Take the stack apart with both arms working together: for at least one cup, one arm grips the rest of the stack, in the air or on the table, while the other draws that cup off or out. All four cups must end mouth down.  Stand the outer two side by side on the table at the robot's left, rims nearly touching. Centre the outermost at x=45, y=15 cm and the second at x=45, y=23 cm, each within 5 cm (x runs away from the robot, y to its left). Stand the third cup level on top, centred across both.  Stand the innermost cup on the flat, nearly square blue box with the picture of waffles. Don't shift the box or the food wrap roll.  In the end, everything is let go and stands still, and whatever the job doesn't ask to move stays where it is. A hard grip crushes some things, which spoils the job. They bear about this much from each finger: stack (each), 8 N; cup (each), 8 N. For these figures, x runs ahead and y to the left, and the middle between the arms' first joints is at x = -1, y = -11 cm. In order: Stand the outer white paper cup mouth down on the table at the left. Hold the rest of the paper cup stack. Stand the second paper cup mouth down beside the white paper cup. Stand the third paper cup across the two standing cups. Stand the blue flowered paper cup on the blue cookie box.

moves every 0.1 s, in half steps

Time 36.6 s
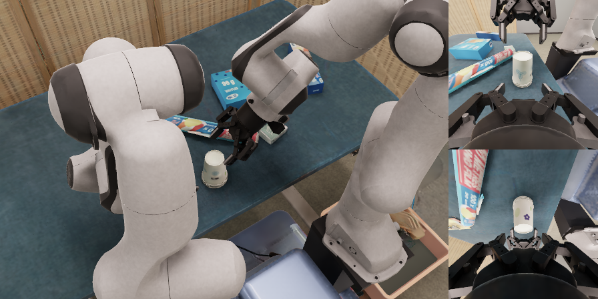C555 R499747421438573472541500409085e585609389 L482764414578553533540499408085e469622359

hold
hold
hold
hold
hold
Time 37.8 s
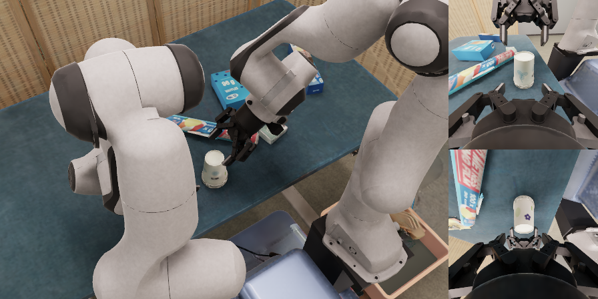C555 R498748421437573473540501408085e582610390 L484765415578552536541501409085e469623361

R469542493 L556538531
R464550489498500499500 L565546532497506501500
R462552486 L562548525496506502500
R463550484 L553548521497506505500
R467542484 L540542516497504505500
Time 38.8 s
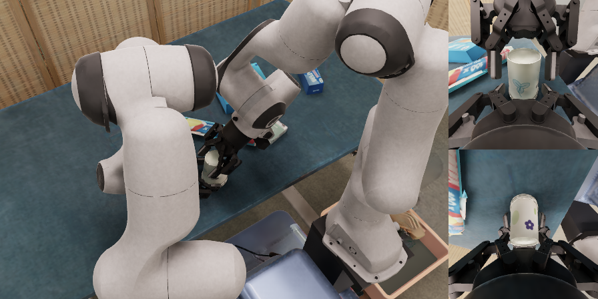C555 R490759418439575474539501408069e565613392 L497773421579550535540500408085e473629370

R492502495 L508510503497502505500
R492500495 L506510501497502505500
R493500493 L505510503497502505500
R493500493 L505510503497502505500
R494502494 L506508501
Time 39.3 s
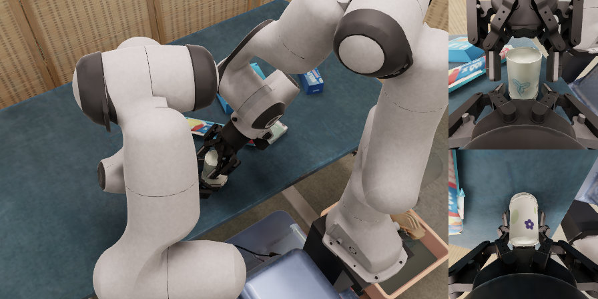C555 R489759417438574473540500408069e564613392 L498774421579551534540500408085e473629370

R497502498 L506504501
L504502500
hold
hold
hold
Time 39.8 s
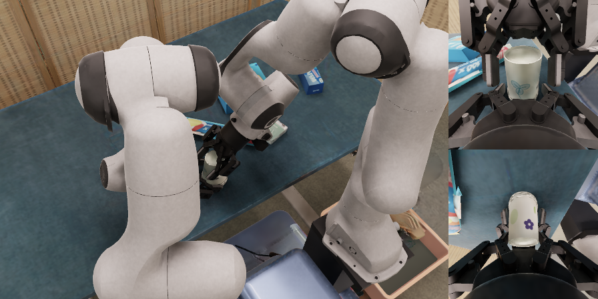C555 R489760417438573473540500408069e563613393 L498775421578552533539501408085e474629371

hold
hold
hold
hold
hold
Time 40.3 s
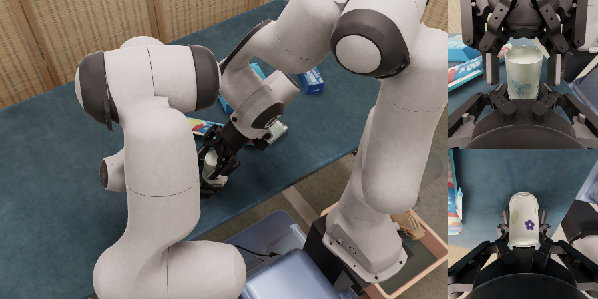C555 R489760417438573473540500408069e564613393 L498775421578552533539500408085e474629371

L499502502
R502498501 L502504501
R502498501500502500478 L502504501500500500486
R502498501500502500478 L502504501500500500486
R503498499500500500482 L502504501500500500489
R503498499500500500492
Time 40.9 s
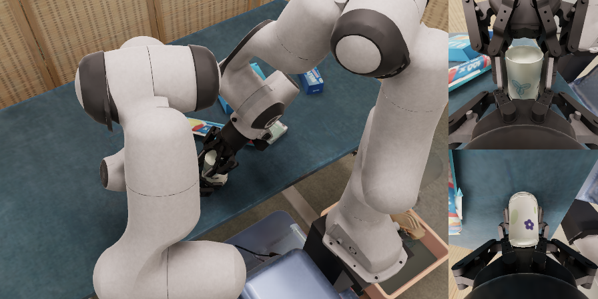C555 R489760417438573473539500408047e564613393 L498775421578552534540500408071e474629371

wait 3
R504498498
R504492498 L501502498500502500507
R505486496 L501502498500502500507
R505476496 L501502498500502500505
R505466496
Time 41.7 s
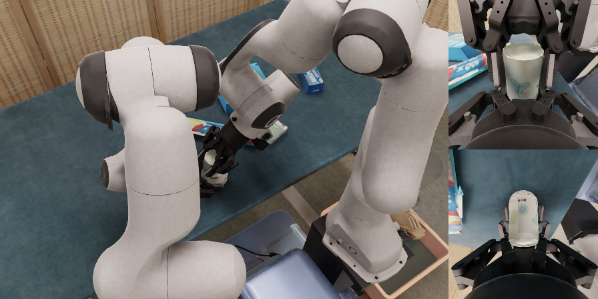C555 R489759417437573473540500408047e565613392 L499776421578552533539499408078e474630371

R507464497
R507466500 L497496501
R507476500 L497496501
R507484500 L498496499
R510490499 L499496497502500501493
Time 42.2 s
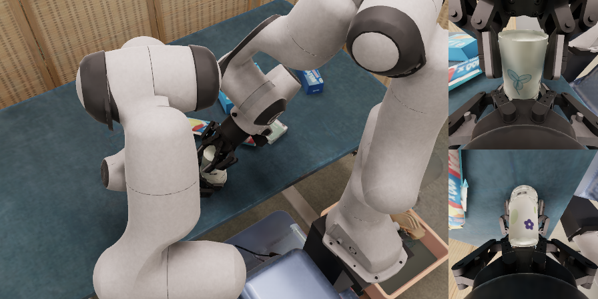C555 R488754417436572473540501408047e569612391 L499776422578552533539499408077e474630371

R511494497 L499498497500500500493
R512488496 L499498497500500500495
R513482494 L500498496
R510468492 L500498496
R508460491 L500498496
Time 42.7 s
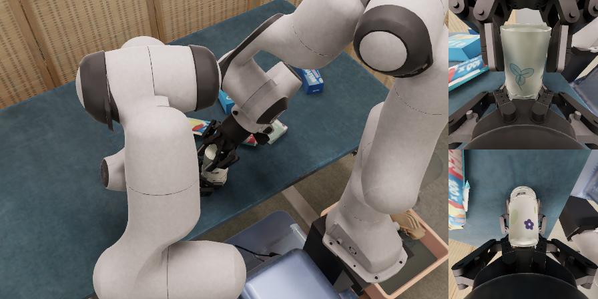C555 R489753417437573473540500408047e573611391 L498776422578552533539500408071e474630371

R506446490 L500498496
R507436488 L500498496
R507424488 L500498496
R507414488 L500498496
R502412508 L500498496
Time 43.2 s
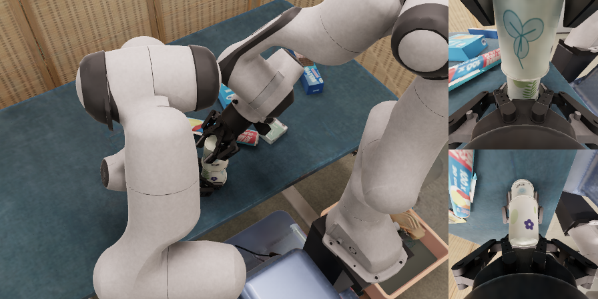C555 R489742417438573472541500409047e584609388 L498776422578552533539500408071e474630371

R498412529500498500500 L500498496
R492438561500494500500 L500498496
R486464586498492499500 L500498496
R480488599496488500500 L499498497500500500514
R478504607495486497500 L498498499502500501514
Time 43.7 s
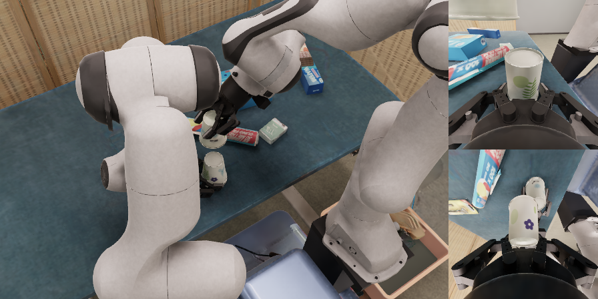C555 R488730429437572471545502411047e591609387 L499776421578552533539499408078e474630371

R474516609496484495500 L500498500502500501511
R472524608499482494500 L499496502
R474526594499482494500 L501490503
R475526581499482494500 L500484500
R480524554499486494500 L503470499
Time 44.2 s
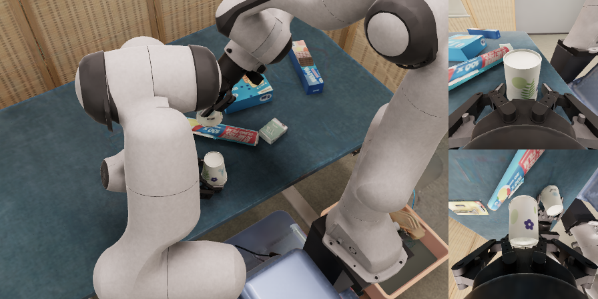C555 R486730446440572465550501414047e579610394 L499775421578552533539499408085e474629370

R485520531500490496500 L506458499
R490516512500492496500 L514442504
R494512506499492497500 L521430508
R494510501499492497500 L529432514
R494508501498494499500 L534436517
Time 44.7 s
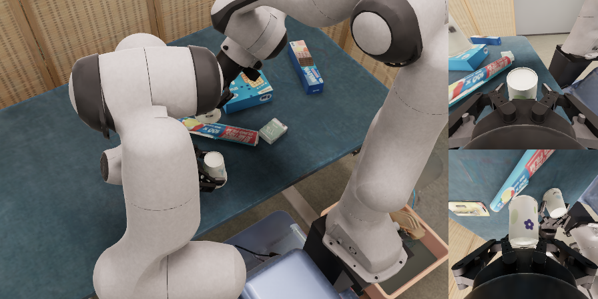C555 R484732448442573464553500415047e575611396 L501765422578552534539502408085e475623363

R495508504 L531450515496500500483
R497508505 L526462514496500500483
R500506504 L516478508496498500486
L511490505496498500495
L506498501
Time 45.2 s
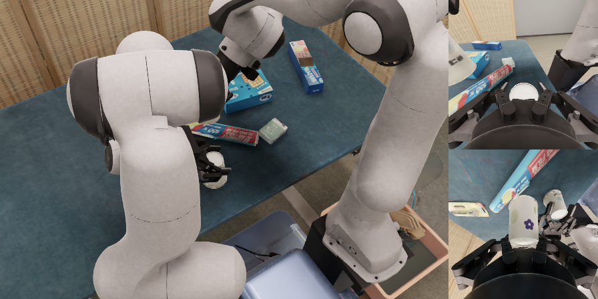C555 R484733449443573463554499416047e572612397 L504759424579552534538502408068e476619357

R499498497 L506500501494498499500
R499496497 L505500503
R499496497 L507500504
R499496497 L507500504
R499496497 L504500505
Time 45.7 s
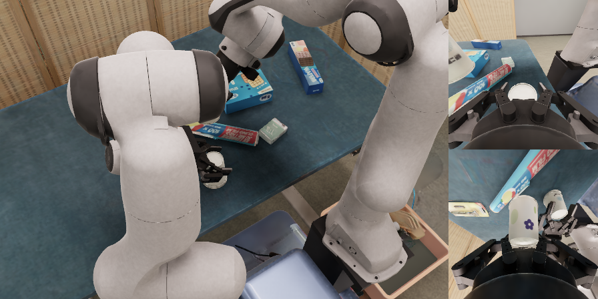C555 R484733449443573463554499416047e572612397 L504760423579552534539500408068e476619357

R499496497 L501500506
R499496497 L500500504
R499496497 L499500506
L500500504
hold
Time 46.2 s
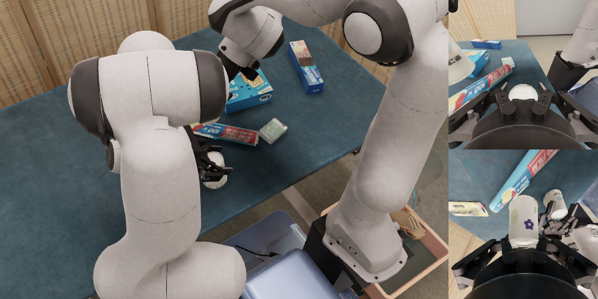C555 R484733449443573463554499416047e572612397 L505759424579552534539500408068e477619357

hold
hold
hold
hold
hold
R504502498
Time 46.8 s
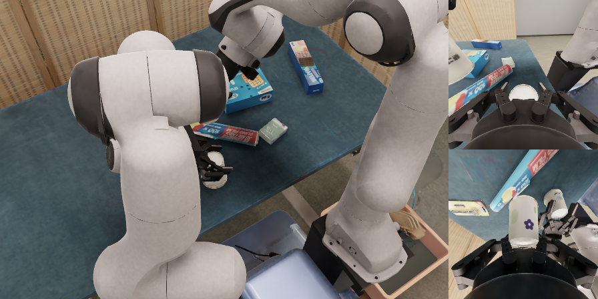C555 R484732449443573463554500416047e573612397 L505759424579552533539500408068e477619357

R504502498 L498502499500500500478
R504502498 L497504498500500500478
L497504498500500500481
L497504498500500500490
L497504498
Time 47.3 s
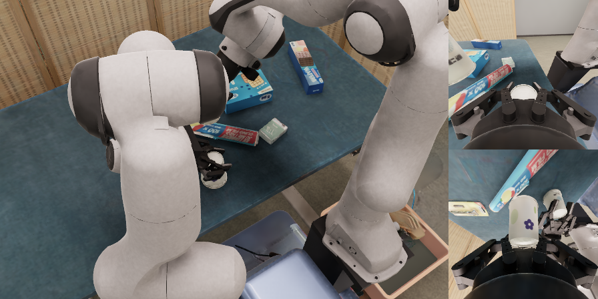C555 R484733448443573463554499416047e573612397 L505759424578552534539500408045e477619357

L498504496
L498498496
L499492494
L500480493
L500470493
L501454491
L502440489
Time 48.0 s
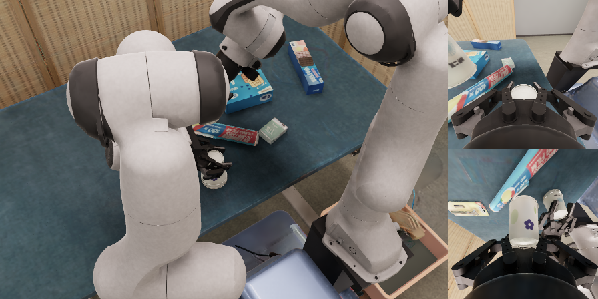C555 R484732448442573463554499416047e573612397 L505757424579552532539499408045e477618354

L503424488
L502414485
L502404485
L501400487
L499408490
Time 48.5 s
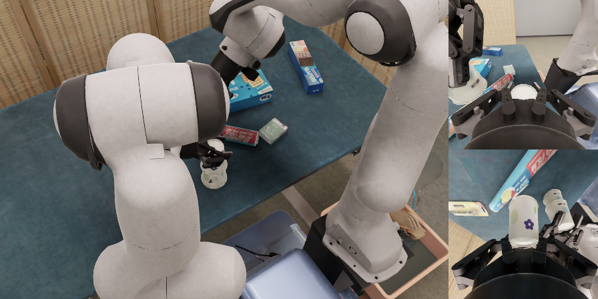C555 R484732448442573463554499416047e573612397 L505744425579553532538499408045e477613342

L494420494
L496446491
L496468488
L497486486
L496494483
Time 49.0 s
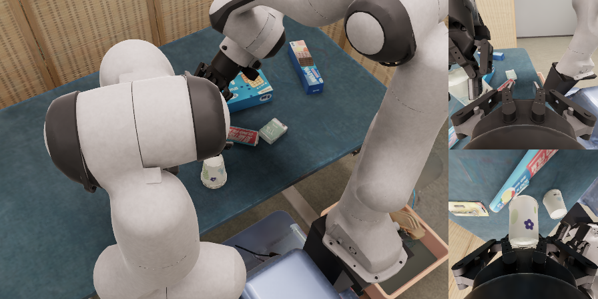C555 R484732448442573463554499416047e573612397 L505736425578553533539500408045e477611334

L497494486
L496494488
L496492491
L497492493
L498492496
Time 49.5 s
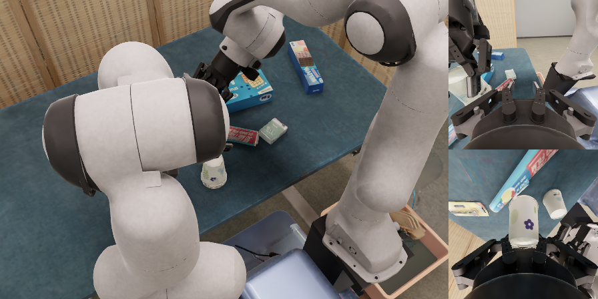C555 R484732448442573463554499416047e573612397 L504736424578552533539500408045e477610332

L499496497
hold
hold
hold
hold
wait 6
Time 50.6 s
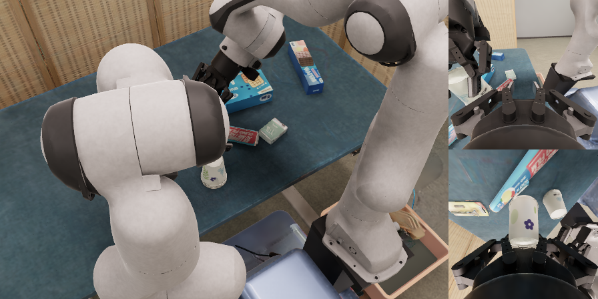C555 R484732448443573463554499416047e573612397 L504736423578552534540500408045e476610331

L498508503500500500540
L494514506500500500540
L491526506500502500537
L487536506500502500528
L483552508502502501520
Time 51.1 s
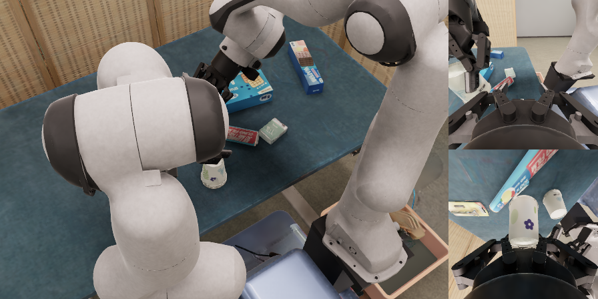C555 R484732448443573463554499416047e573612397 L503738423578553533540498408077e476611334

L480562509504502500512
L481572512
L483580513507500497500
L494582517507500497500
L504582519507500497500
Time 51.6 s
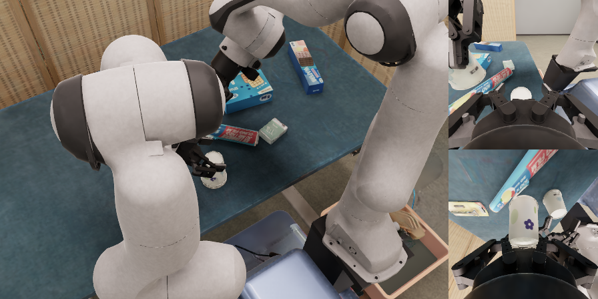C555 R484732448443573463554499416047e573612397 L500751421578554532539497408085e475614345

L516568524508500498500
L525556525508500498500
L527540524507500500483
L526528523507500500483
L519516522507500500486
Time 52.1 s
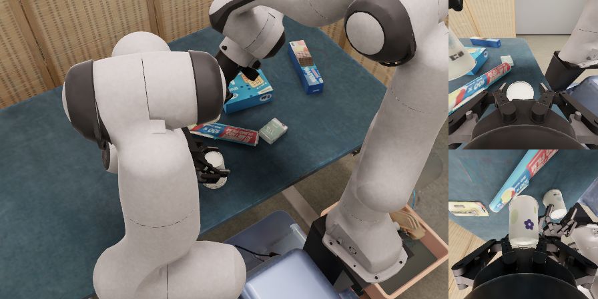C555 R484732448443573463554499416047e573612397 L503759422578553532539497408070e476618355

L513510520507500500495
L510506518507500500500
L510506518507500500500
L509506515507500500500
L509506515507500500500
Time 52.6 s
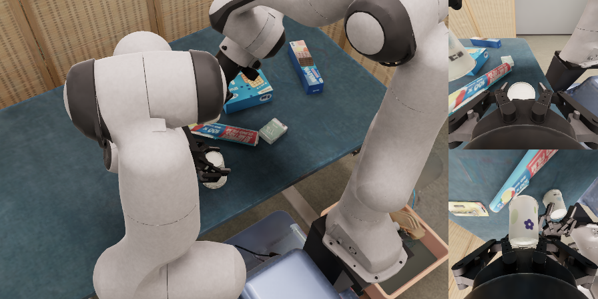C555 R484732448443573463554499416047e573612397 L503759423578553533540498408068e476619356

L509506513507500500500
L506506509
L504504505
hold
hold
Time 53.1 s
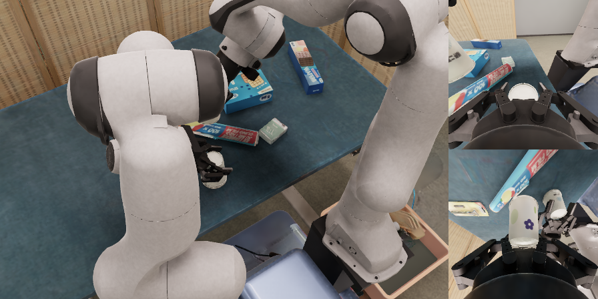C555 R484732448443573463554499416047e573612397 L505760424578552534539500408068e476620358

hold
hold
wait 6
L498496499500500500478
L497496498500500500478
L497496498500500500481
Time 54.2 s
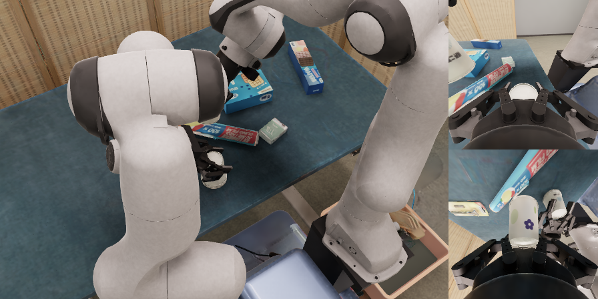C555 R484732448443573463554499416047e573612397 L505760424578552534539500408051e476620358

L497496498500500500490
L497496498
L497496498
L497496498
L497498498
L498498496
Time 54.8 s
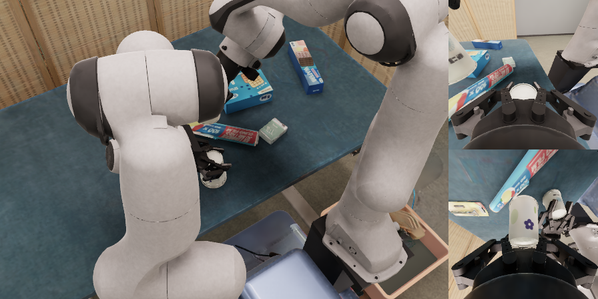C555 R484732448443573463554499416047e573612397 L504760424578552534539501408045e476619357

L499500494
L499500494
L500500496
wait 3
L500496496
L502490497
L502482497
L502476497
L502466497
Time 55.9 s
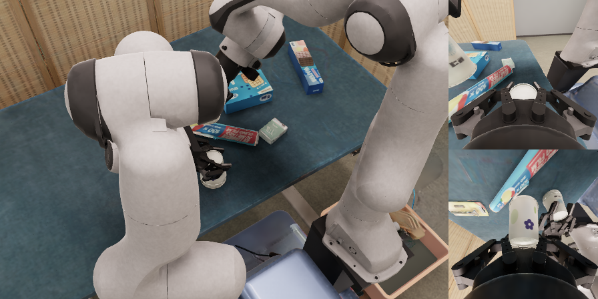C555 R484732448443573463554499416047e573612397 L504758423579552534539501408045e476618355

L502460497
L502452497
L502448497
L500440496
L498436496
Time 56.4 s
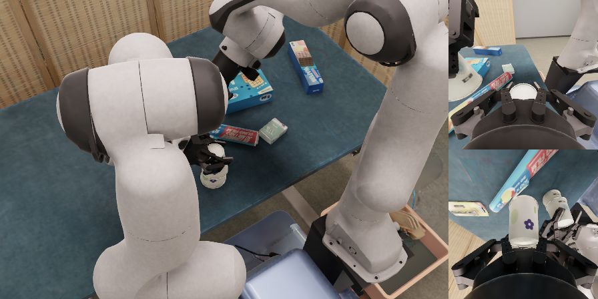C555 R484732448443573463554499416047e573612397 L505749423580551533538501407045e476614346

L497432498
L494430499496496502500
L492438502495496504500
L490446505495496504500
L491466506498496503500
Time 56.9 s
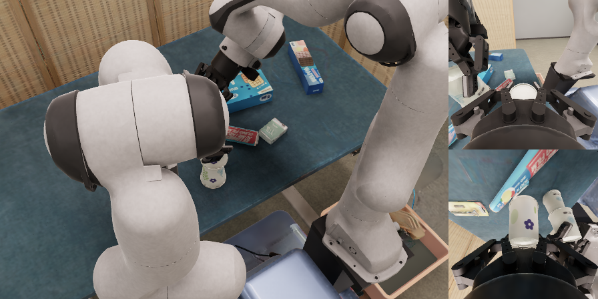C555 R484732448443573463554499416047e573612397 L505737424580551533538501407045e476611334

L493484503
L494498501
L496506500495498504500
L496506502495498504500
L495506504495498504500
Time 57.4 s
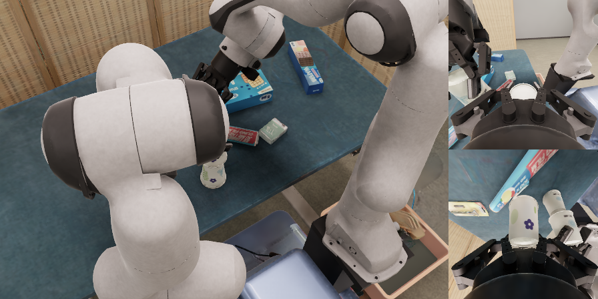C555 R484732448443573463554499416047e573612397 L504735423579551533538501408045e476610332

L497504505
L500502504
L502500504
L504498505
L504498505
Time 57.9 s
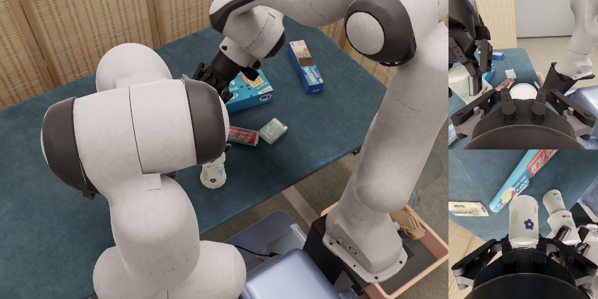C555 R484732448443573463554499416047e573612397 L503736423578552533539500408045e477610332

L505500503
L505500503
L503502502
hold
hold
